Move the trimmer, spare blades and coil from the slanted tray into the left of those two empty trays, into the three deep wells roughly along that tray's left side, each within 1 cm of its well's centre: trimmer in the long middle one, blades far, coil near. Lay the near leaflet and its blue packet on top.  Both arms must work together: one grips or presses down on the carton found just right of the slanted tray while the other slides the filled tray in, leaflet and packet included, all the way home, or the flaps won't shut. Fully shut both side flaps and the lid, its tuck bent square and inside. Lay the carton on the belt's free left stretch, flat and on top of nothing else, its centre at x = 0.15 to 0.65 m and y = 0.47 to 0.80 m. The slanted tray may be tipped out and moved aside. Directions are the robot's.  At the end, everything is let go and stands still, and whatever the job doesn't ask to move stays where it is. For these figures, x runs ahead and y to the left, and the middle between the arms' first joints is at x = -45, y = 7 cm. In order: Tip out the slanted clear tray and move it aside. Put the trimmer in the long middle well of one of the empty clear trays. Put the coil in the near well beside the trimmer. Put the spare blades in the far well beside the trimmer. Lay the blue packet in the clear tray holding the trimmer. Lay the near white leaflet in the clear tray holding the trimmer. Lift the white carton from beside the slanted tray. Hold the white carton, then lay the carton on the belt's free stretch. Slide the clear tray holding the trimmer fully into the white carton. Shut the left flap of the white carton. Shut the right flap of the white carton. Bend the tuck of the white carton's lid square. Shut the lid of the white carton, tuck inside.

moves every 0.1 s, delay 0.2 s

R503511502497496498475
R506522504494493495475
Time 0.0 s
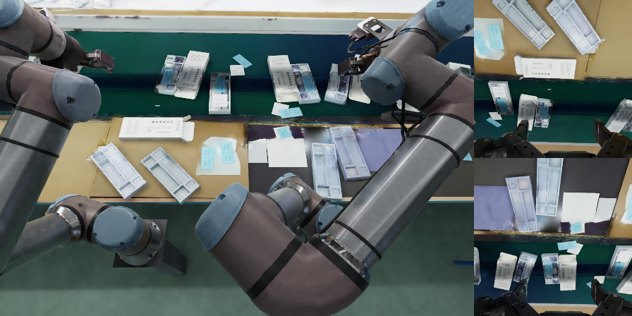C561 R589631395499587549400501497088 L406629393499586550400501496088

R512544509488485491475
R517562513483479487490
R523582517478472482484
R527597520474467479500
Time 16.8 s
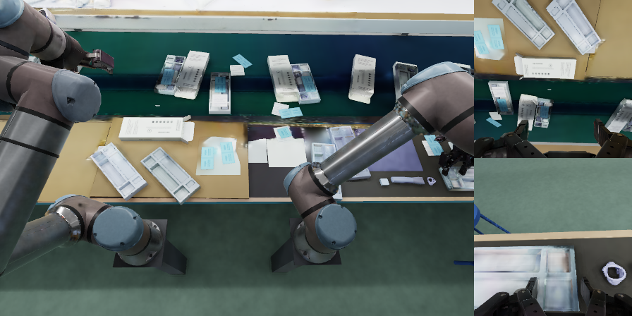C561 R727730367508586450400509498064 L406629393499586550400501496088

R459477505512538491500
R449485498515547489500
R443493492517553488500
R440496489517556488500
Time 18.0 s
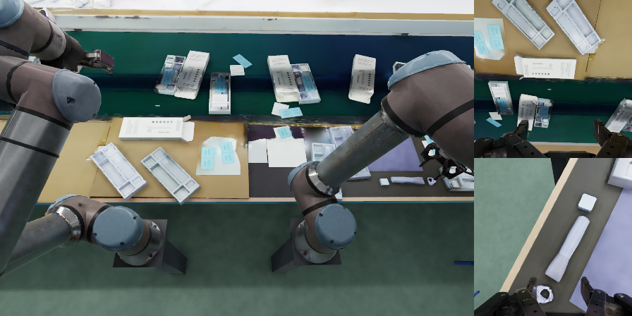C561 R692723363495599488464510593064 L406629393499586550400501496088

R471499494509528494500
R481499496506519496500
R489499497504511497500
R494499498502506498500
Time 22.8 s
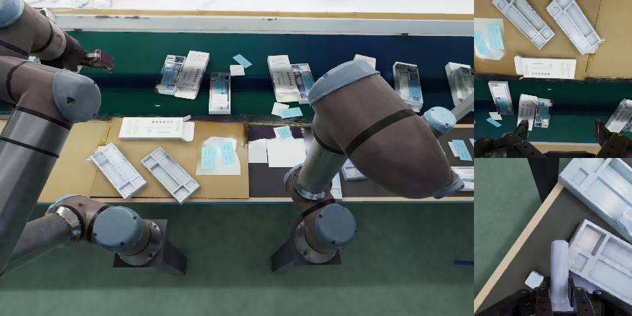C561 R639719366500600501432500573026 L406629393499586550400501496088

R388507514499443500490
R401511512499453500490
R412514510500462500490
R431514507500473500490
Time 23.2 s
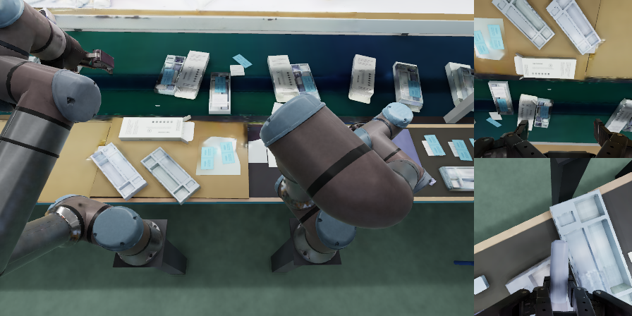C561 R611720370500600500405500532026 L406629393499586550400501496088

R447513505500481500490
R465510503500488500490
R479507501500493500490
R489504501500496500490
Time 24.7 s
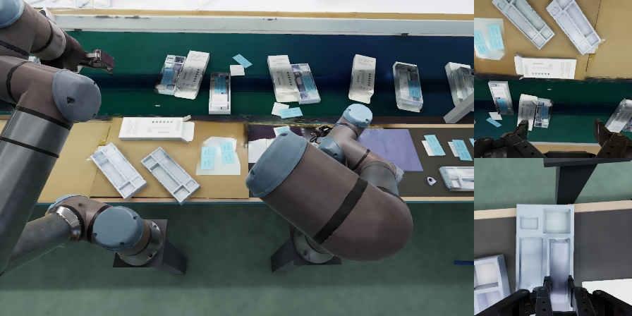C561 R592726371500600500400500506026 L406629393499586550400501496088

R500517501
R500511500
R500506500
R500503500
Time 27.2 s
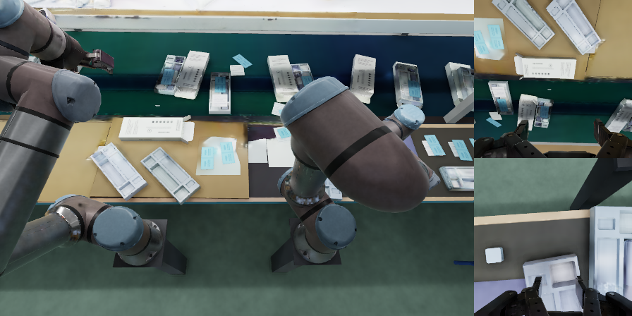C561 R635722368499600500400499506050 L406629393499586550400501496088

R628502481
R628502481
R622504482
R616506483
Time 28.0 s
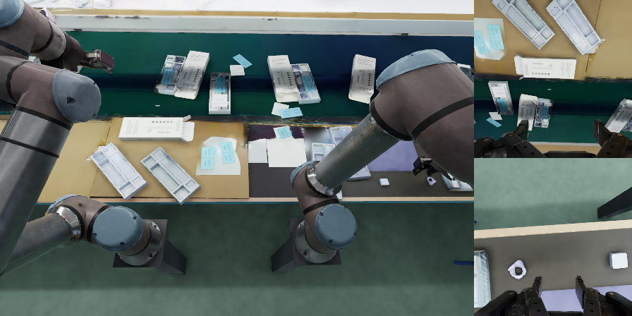C561 R695723363500600500400500506050 L406629393499586550400501496088

R535509494
R521507497
R511505498
R505503499
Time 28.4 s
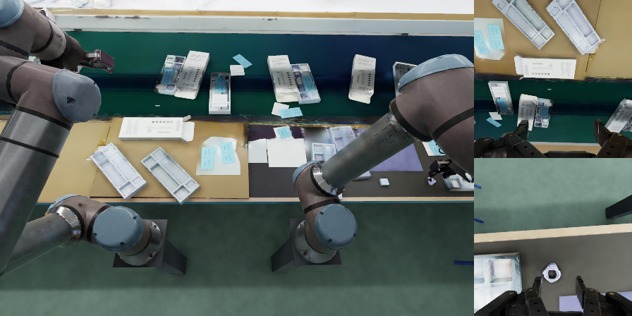C561 R705724361500600500400500506050 L406629393499586550400501496088

R502502499
R501502500
hold
hold
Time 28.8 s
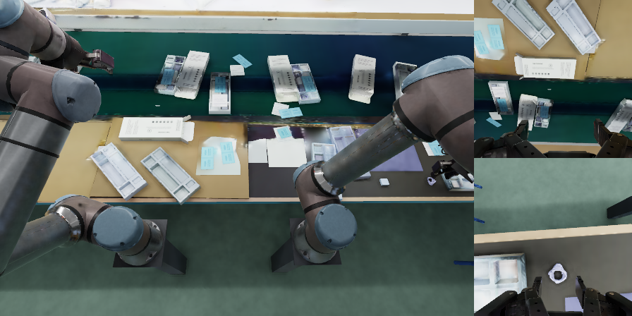C561 R706725361500600500400500506050 L406629393499586550400501496088

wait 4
R499508500
R498516500
R498526500
R497532500
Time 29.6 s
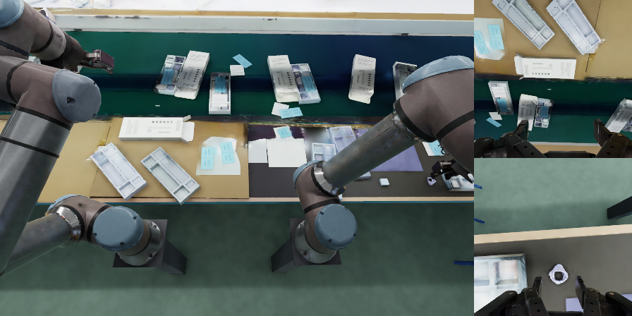C561 R706726361500600500400500506050 L406629393499586550400501496088

R498531500
R498529500
R499521500
R499513500
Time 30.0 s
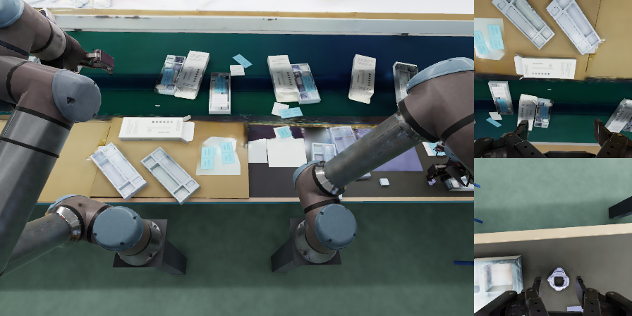C561 R706733361500600500400500506050 L406629393499586550400501496088

R499508500
R499504500
R499502500
R499501500
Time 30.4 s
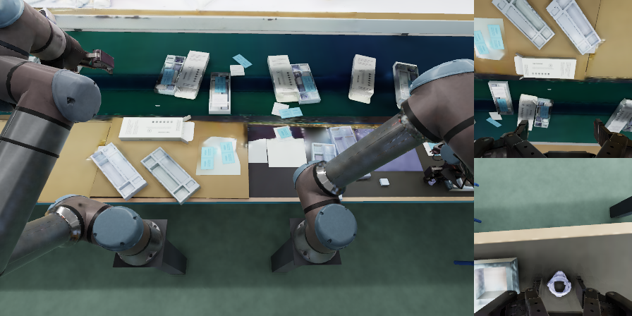C561 R706736361500600500400500506050 L406629393499586550400501496088

R499501500
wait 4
R500499500500500500460
R500499500500500500460
R500499500500500500460
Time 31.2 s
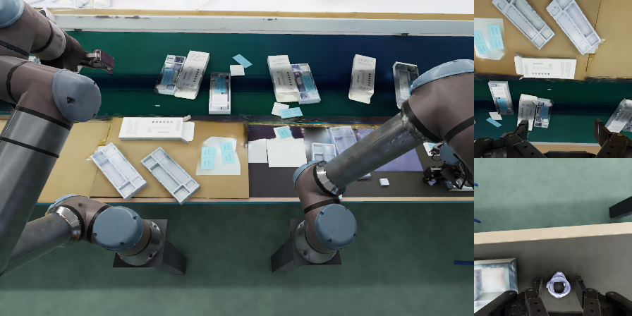C561 R706736361500600500400500506050 L406629393499586550400501496088

hold
R500499500500500500460
R500498500500500500466
R500488500500500500466
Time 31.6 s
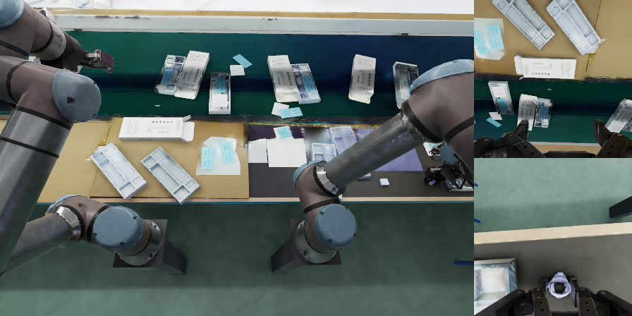C561 R706736361499600500400499506035 L406629393499586550400501496088

R500477500500500500466
R490459499
R480445498
R452453496
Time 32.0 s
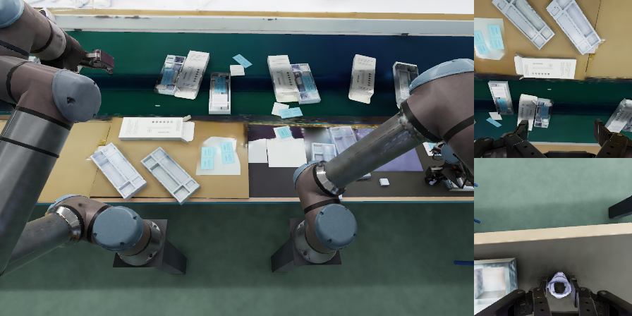C561 R705733361499600500400499506035 L406629393499586550400501496088

R426465493
R404479492
R391490490
R384495490
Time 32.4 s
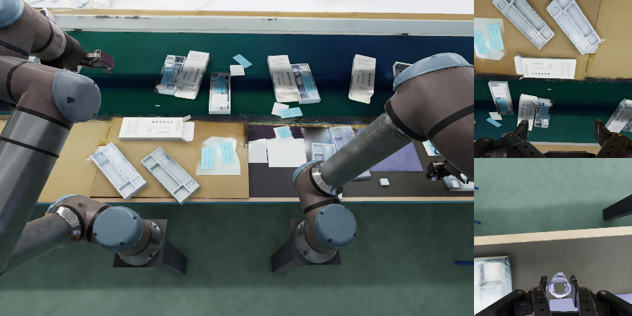C561 R693722360499600500400499506035 L406629393499586550400501496088

R381499489
R380500489
R379501489
R379502489
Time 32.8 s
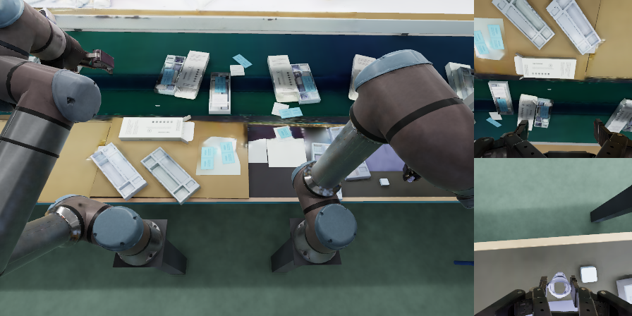C561 R665721356499600500400499506035 L406629393499586550400501496088

R378502489
R379503489
R379503489
R386505489
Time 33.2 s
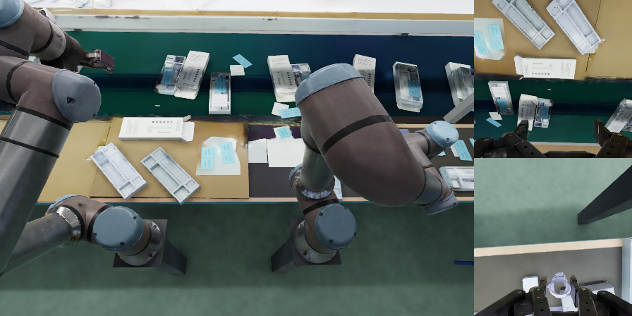C561 R636720353500600500400500506035 L406629393499586550400501496088

R392506490
R406509491
R418511492
R436511493
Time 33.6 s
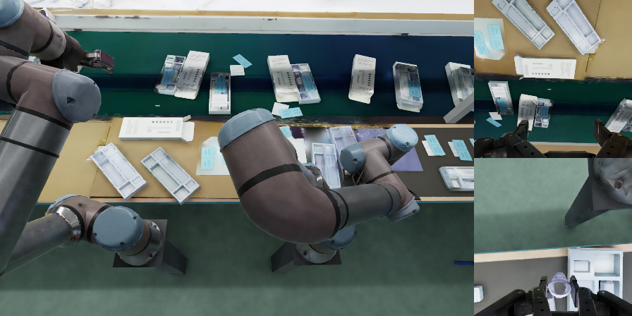C561 R609721349500600500400500506035 L406629393499586550400501496088

R451511494
R468508496
R481505498
R490503499
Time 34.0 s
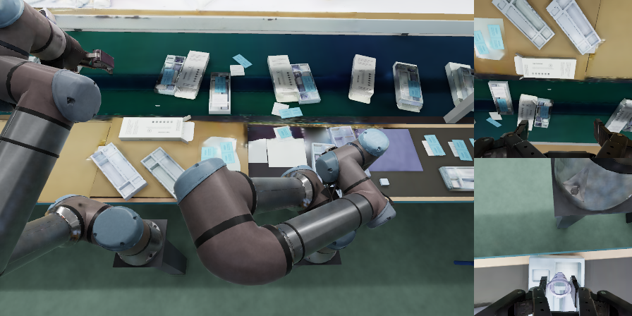C561 R593723347500600500400500506035 L406629393499586550400501496088

R495502500
R497501500
hold
hold
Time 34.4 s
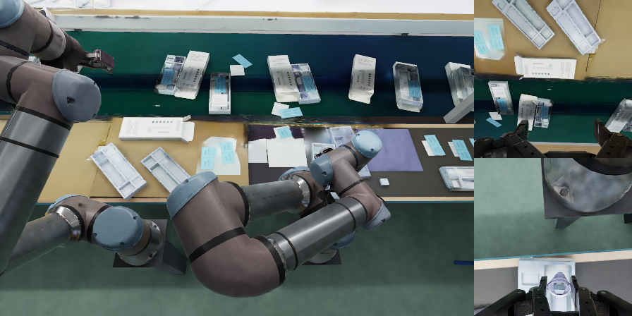C561 R592724347500600500400500506035 L406629393499586550400501496088

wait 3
R501508500500501500490
R502516500500502499490
R502521500
R502523500
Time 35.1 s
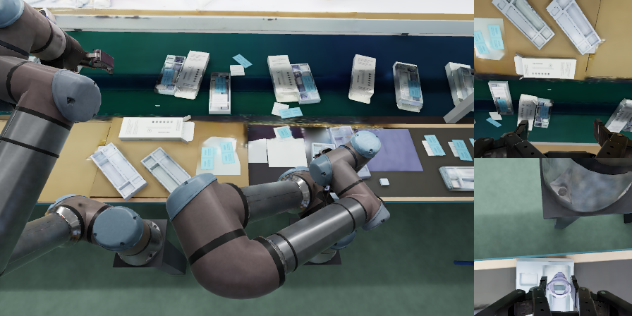C561 R591725347500600500400500507035 L406629393499586550400501496088

R501518500
R501512500
R501507500
R501503500
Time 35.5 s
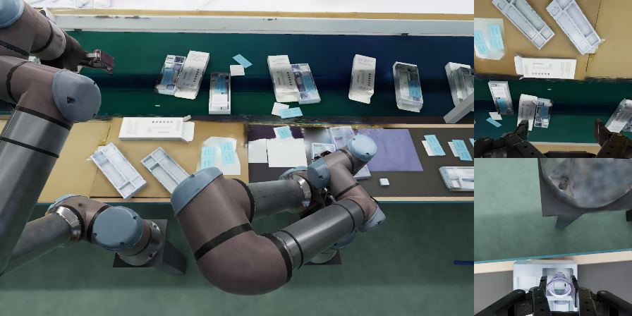C561 R592730347500600500400500508035 L406629393499586550400501496088

hold
hold
hold
hold
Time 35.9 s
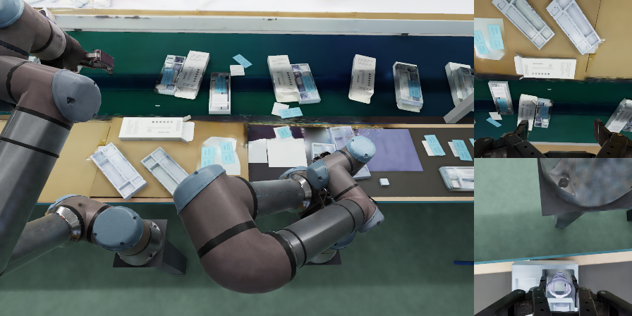C561 R592731347500600500400500508035 L406629393499586550400501496088

hold
R500500500500500500514
R500499500500500500512
R500499500500500500512
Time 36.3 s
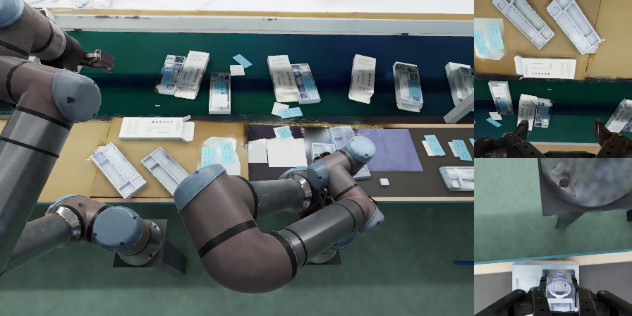C561 R592731347500600500400500508035 L406629393499586550400501496088

R500499500500500500512
R502488500500500500512
R505476501
R527471505500499500500
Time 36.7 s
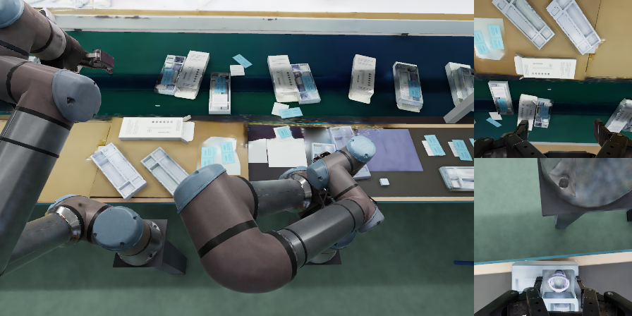C561 R592730347500600500400500508047 L406629393499586550400501496088

R549470508500498500500
R576477513500497500500
R597485516500495500500
R612492518500495500500
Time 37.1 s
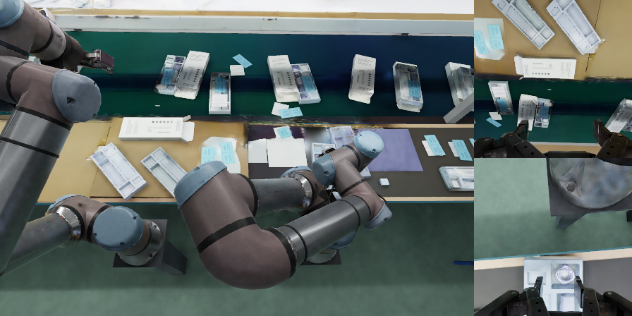C561 R599724349500600500400500507047 L406629393499586550400501496088

R620497519500494500500
R619502519500495500500
R615505518500495500500
R601509516500496500500
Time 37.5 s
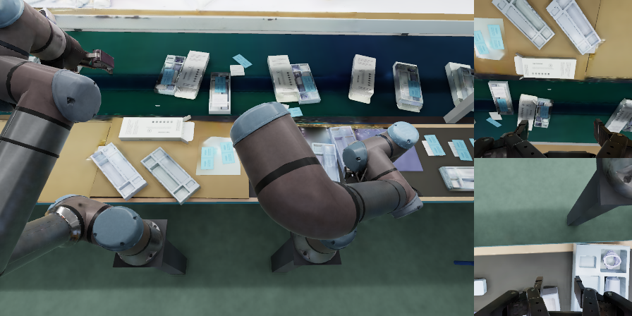C561 R625721354500600500400500502047 L406629393499586550400501496088

R589511514500497500500
R570511511
R554511508
R536508505
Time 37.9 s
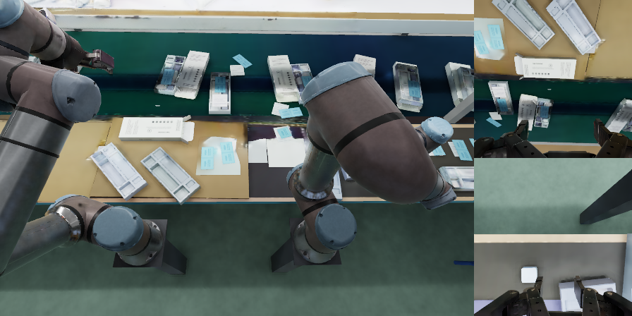C561 R650723359500600500400500499047 L406629393499586550400501496088

R522505503
R513503501
R507502500
R504501500
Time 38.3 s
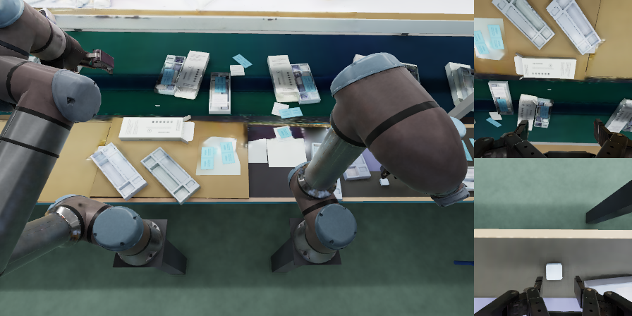C561 R656725361500600500400500499047 L406629393499586550400501496088

R502501500
R501500500
hold
hold
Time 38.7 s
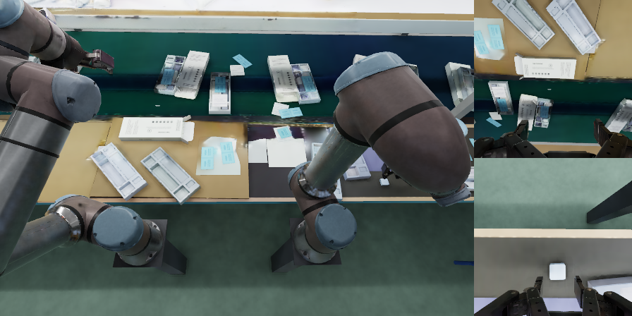C561 R657725361500600500400500499047 L406629393499586550400501496088

hold
R500508497500498500500
R499516495500496500500
R499526494500496500500
R498533494500496500500
R498532496
R498529497
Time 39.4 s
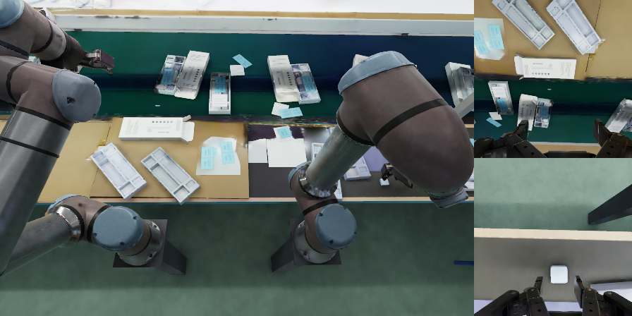C561 R657729360500600500400500496047 L406629393499586550400501496088

R498521499
R498514499
R498508500
R498504500
